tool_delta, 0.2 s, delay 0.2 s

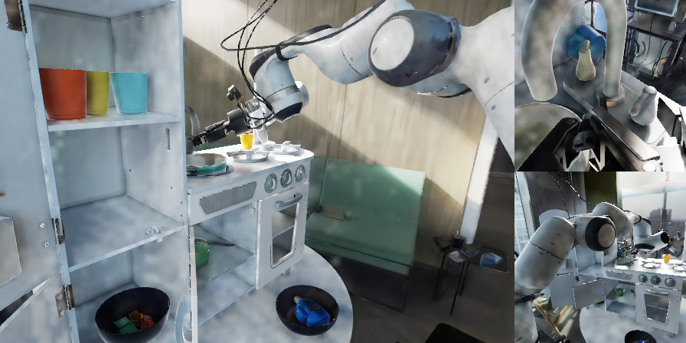R -173 164 907, -91 42 -8, -9 -1 100, 52. Camera 672, 1 27 96, 100 -4 0

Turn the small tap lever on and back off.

R496517505501497501499
